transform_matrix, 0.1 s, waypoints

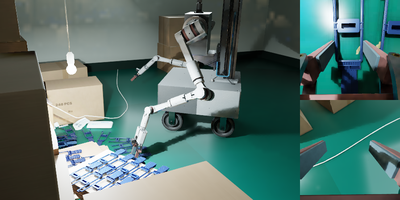R 703 -388 211, 72 2 -69, -1 -100 -4, 78. L 339 639 16, 25 18 -95, 59 -81 0, 55. Base. Head 58 49. Camera -194 2133 975, 26 -90 -34, -96 -28 0
right matrix: 0.692 -0.008 0.722 0.703 -0.033 -0.999 0.021 -0.388 0.721 -0.038 -0.692 0.211; gripper: 0.078
left matrix: 0.770 0.588 0.246 0.339 0.561 -0.809 0.176 0.639 0.303 0.003 -0.953 0.016; gripper: 0.055
base: 0.000 0.000 0.000
head: 1.018 0.860

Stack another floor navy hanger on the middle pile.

right matrix: 0.691 -0.008 0.723 0.703 -0.033 -0.999 0.020 -0.388 0.722 -0.038 -0.691 0.212
left matrix: 0.774 0.587 0.237 0.338 0.561 -0.810 0.173 0.637 0.293 -0.001 -0.956 0.040; gripper: 0.043
head: 1.017 0.860
